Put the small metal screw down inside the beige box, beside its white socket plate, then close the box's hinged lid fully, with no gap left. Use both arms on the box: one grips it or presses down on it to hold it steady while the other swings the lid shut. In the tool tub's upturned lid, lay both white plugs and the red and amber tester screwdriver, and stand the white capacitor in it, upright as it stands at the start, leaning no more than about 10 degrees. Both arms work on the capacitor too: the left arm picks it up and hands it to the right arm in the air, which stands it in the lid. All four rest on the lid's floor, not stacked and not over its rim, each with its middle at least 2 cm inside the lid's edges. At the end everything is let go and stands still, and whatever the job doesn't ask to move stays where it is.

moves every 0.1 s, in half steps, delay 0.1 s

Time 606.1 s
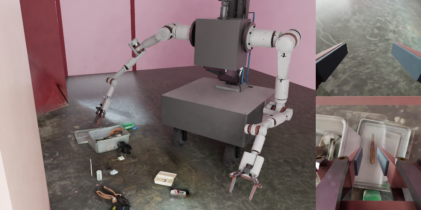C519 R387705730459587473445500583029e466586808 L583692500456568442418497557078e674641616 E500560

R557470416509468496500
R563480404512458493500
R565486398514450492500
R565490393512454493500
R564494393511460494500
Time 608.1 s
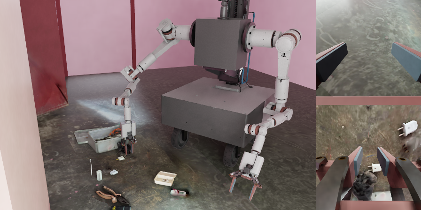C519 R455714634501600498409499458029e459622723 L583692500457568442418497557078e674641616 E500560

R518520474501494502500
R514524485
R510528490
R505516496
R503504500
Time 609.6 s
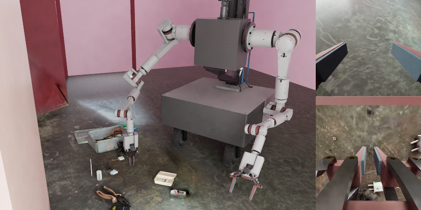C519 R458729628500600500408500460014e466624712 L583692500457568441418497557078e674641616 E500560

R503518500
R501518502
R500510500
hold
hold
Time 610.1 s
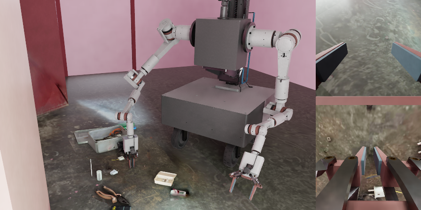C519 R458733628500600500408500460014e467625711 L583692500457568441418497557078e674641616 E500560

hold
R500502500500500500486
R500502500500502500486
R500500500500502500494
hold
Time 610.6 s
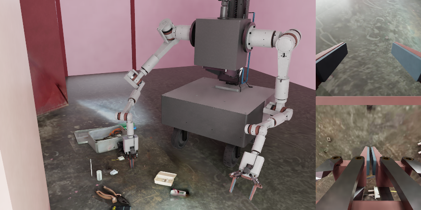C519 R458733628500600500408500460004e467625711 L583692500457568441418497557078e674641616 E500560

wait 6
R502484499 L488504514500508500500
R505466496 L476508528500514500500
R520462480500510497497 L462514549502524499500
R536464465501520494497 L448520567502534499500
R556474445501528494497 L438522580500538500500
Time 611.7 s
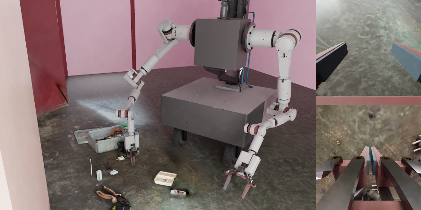C519 R461727626501600501406502466004e467624709 L576694509448569449427496568078e679640612 E500560

R566484435501534494497 L432526589503542500500
R565490440500528493497 L437524586502542499500
R551492451500524493497 L443520574500542497500
R536492465501520494497 L452516562502534499500
R528494474499514496497 L462512546500526500500
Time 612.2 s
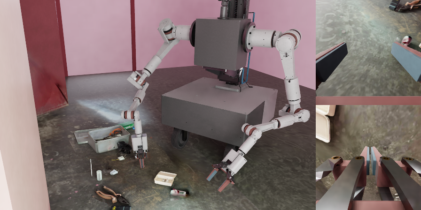C519 R476723612507600500401507492004e475624697 L559700531433570473458495591078e687637599 E500560

R531496469499516496497 L469510539500520500500
R539494465501520494497 L476508528500516500500
R554490452500526493497 L465512544502524499500
R562488440500530493497 L456516558500532497500
R559490445498528494497 L442518572500540500500
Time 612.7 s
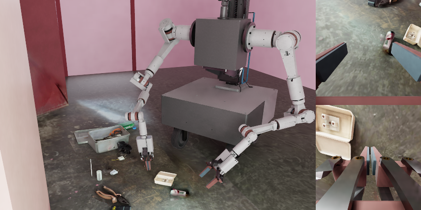C519 R487721602513599498402513514004e481623689 L549703544429570490480494598078e685633586 E500560

R551492451498526494497 L431522585500546500500
R539502465499520496497 L433520581500542497500
R529506475499512496497 L436518578500538497500
R519516486 L444514562500532500500
R511522492 L453512551500528500500
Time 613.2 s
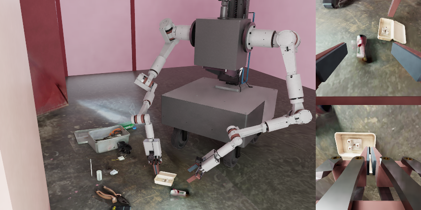C519 R497721592516599494407517532004e488621682 L533709565432571518518493598078e671627569 E500560

R508514497 L467508535500520500500
R503504500 L475504524500512500500e464512519
L488504511e483516523
L492498503
hold
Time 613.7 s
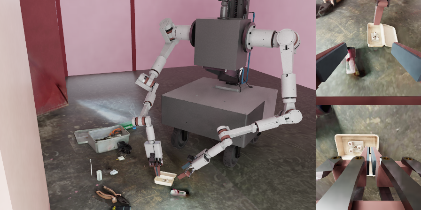C519 R499723591516598494407517533004e490620680 L525710573434570527532493595078e660626569 E500560

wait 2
R502508499
R502516499
R504518499
R504518499
R503510500
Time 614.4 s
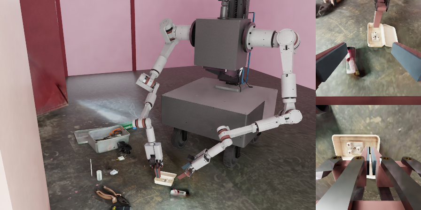C519 R499726591516598494407517533004e491620679 L525710573434570527532493595078e660626569 E500560

hold
hold
hold
R500500500500500500514
R500500500500500500507
hold
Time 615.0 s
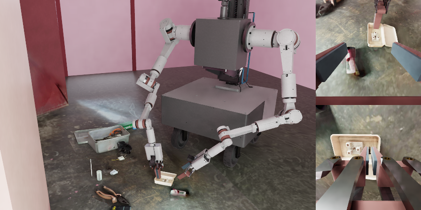C519 R499727591516598494407517533008e492620678 L525710573434570527532493595078e660626569 E500560

hold
hold
hold
R497488502
R494472502
R493472500
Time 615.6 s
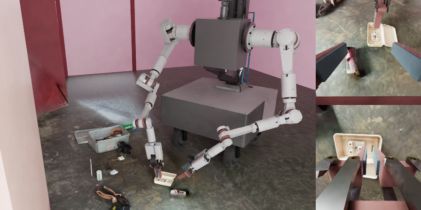C519 R499725591516598494407518532011e491620679 L525710573434570527532493595078e660626569 E500560

R496474501
R497486500
hold
hold
hold
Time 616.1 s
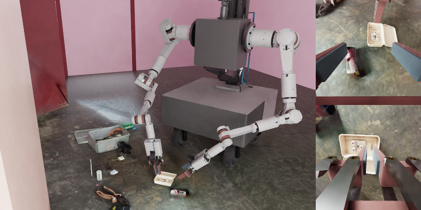C519 R499720591516598494407518532011e488621682 L525710573434570527532493595078e660626569 E500560

R500498510496508488540 L489512506500500500460
R500496520489514476540 L477524510500500500460
R498496527486518468540 L474524512502502499460
R497496532486520465537 L476522511502502499468
R495498526487518472524 L475520506500500500484e468512527
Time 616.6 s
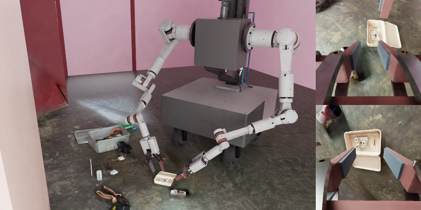C519 R499719594534593483416538539060e485626692 L522715575435571528532492594028e655627571 E500560

R497500522488516477512 L476520508500500500494e469512529
R498498524488516474500 L476516511
R498496527484516472500 L480520510
R498498521483516475500 L488512504
R499502516487514477500 L496500501
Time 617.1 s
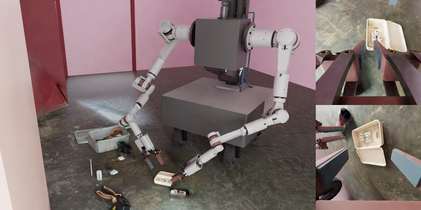C519 R499717600552578464435563543077e484632708 L517721577436571528532492594017e648628575 E500560

R508510507493508488500
R513518500
R510512497
R503504498
hold
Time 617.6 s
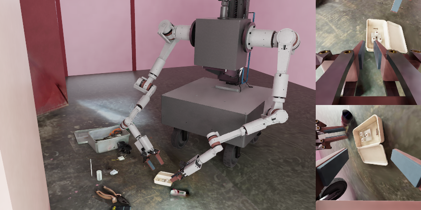C519 R500719601555572458443570543077e487634712 L517721577436571528533492594017e646628576 E500560

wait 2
R503512498499502498500 L488508501
R508524494 L480514503500502503500
R511530492502504499500 L478514504
R513530490 L480516503500502500500
R509516496e507500492 L487508502e476490495
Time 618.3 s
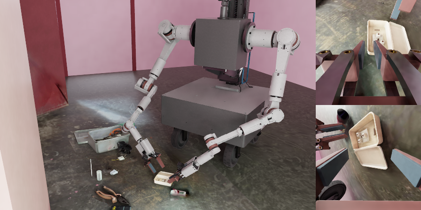C519 R502725600555571456444570545077e489634710 L513723578435571529534493594017e642627577 E500559

R510506493 L491508502
R506504495e505502496 L496506501e490494493
R510504493 L495508504
R506504495e505502496 L497506500e490494493
Re501502502 Le495490484
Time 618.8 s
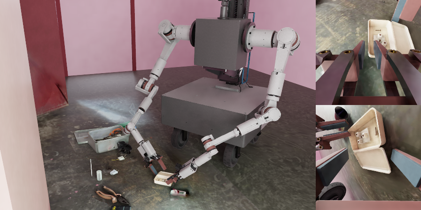C519 R504726598555571456445570545077e490634707 L511725578435570529534493594017e638626576 E500559

R506500495 L497508500
R506500495e504502499 L497508502e489496498
R510502493 L495508504
R508502494 L496506501
hold
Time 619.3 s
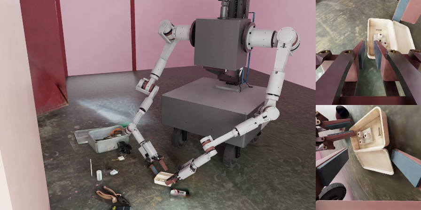C519 R506726597555571456444570544077e491634706 L510727579435571529534493594017e635624574 E500559

hold
hold
L500500500500500500483
L500500500500500500483
L500500500500500500493
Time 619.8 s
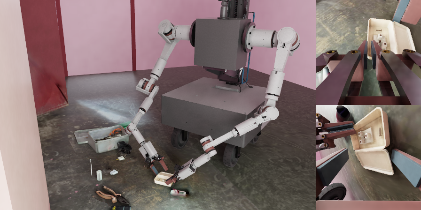C519 R506726597555571456444570544077e491634707 L510727579435571529534493594004e635624575 E500559

hold
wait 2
R510498503500506500500
R518494507500510500500
R519492515
R517490522
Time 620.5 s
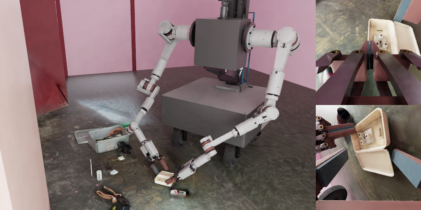C519 R507725597552572454446570546078e493635711 L510727579436571529535493593001e635624575 E500560

R512482519
R510476513
R504472502
R498470494
R494472485
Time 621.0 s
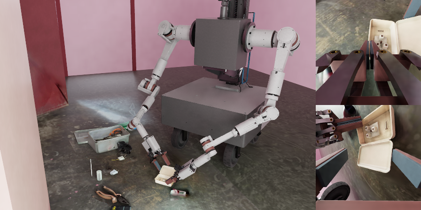C519 R509719600552572454446570547078e493637717 L510727579436571529535493594001e635624574 E500560

R490474480
R494484485
R498496494
hold
hold
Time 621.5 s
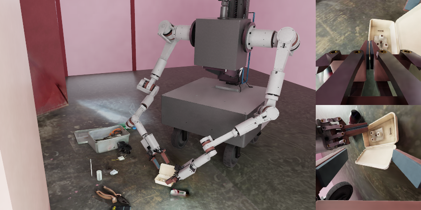C519 R508715597553572454446570547079e492636715 L510727579435571529534493594001e635624574 E500560

L502500499500500500540
L503500498500500500540
L512492496500502500540
L521484491500502500539
L529482488498500501526e544514499
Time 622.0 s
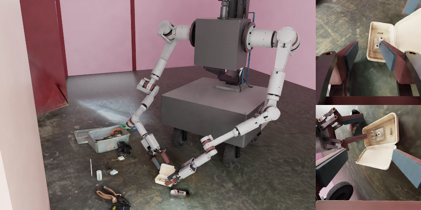C519 R508715597553571454446570547079e492636715 L511725578435570530534492594049e637624574 E500560

L532482489498500501513e548518504
L532500503496506501500
L532520513491512502500
L526528521492512503500
L519530521492510503500e505516526
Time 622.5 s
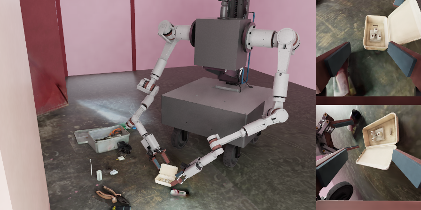C519 R508715597553571454446570547079e492636715 L518724578436571530539497592068e646627574 E500560

L500528520496506501500e487514530
L483522518
L478516511
Re501502502 L488508504e483496501
L488508507
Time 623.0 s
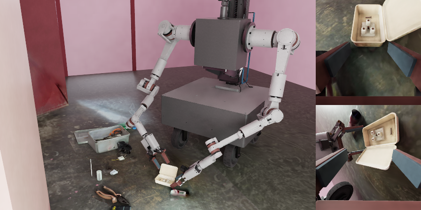C519 R508715597553571454446570547079e492636715 L518731582437571531543499590068e642629579 E500560

L491506504
L496500501
hold
hold
L500500500500500500481
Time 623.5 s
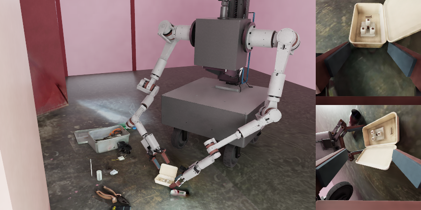C519 R508715597553571454446570547079e492636715 L517732583437571531543499590068e640628579 E500560

L500500500500500500481
L500500500500500500487
L500502500500500500494
L500502500500500500494
L500500500500500500494
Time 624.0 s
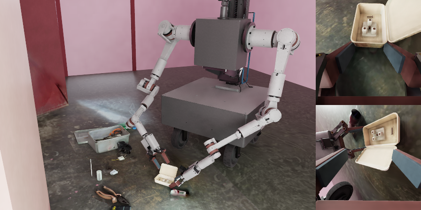C519 R508715597553571454446570547079e492636715 L517732583437571530543500590055e640628579 E500560

R503494490500512500500 L500500500500500500504
R506486478499522498500
R501486469499526498500
R497490460500530500500
R493498458500526500500
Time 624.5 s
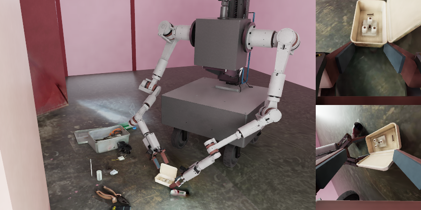C519 R507713591543571445455570555081e496638718 L517732582437571530543500590055e640628579 E500560

R490508460499522498500
R493514465499516498500 L498500504
R489518473500510500500
R491518482
R496518488
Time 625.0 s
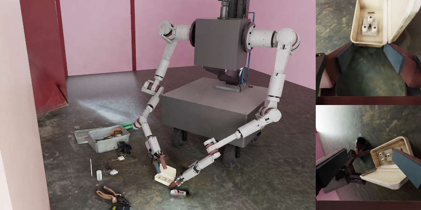C519 R505716582535571439465571561079e500638714 L517732583437571531543499590055e640628579 E500560

R497516492
R500514493
R499508496
hold
hold
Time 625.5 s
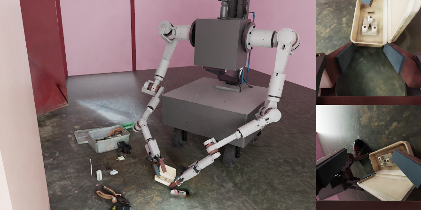C519 R505719581535571439465571562079e500637712 L517732583437571531543499590055e640628579 E500560

hold
R495490506
R491478514
R481474522
R475476529
R479480539
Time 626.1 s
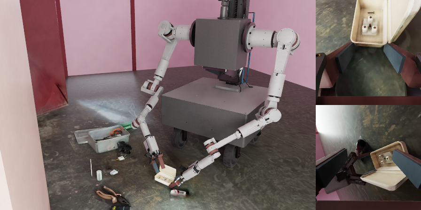C519 R502714583535570438465571561079e499638716 L517732583437571531543499590055e640628579 E500560

R488484544
R505492549
R522498551
R530502543
R530502533
